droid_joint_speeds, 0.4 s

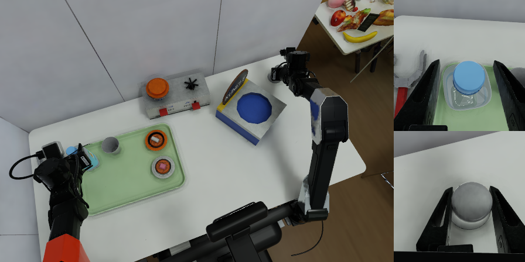R joints -15 130 -92 0 1 1, 543 -476 54, 73 -19 -65, -26 -96 -1, 36. L joints 5 94 -58 -11 -2 0, 433 359 166, 87 6 -50, 7 -100 0, 55. Camera 91 58 903, 34 -13 -93, -35 -94 0

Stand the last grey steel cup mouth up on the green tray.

[0.02, -0.28, -0.04, 0.28, 0.07, 0.19, 1.00, -0.03, -0.23, -0.25, 0.56, -0.08, -0.09, 0.16]
